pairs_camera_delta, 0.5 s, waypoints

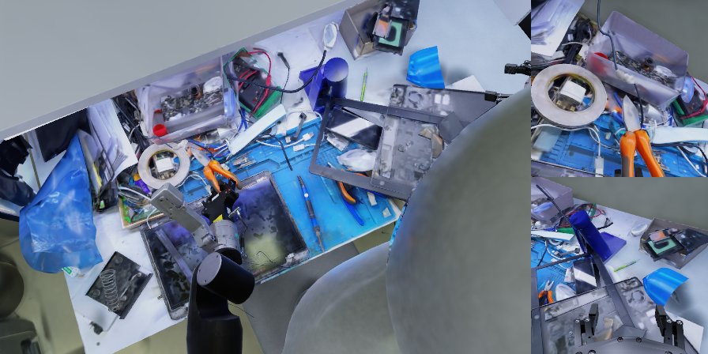R 441 -175 634, -63 -34 70, 65 -72 24, 69. L -107 27 775, -17 -57 81, 74 -61 -27, 17. Camera 819, 0 -28 -96

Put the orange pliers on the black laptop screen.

L: position x=-73 y=+129 z=-27 rotation rx=-6.3 ry=-1.1 rz=+22.6 grip=-17
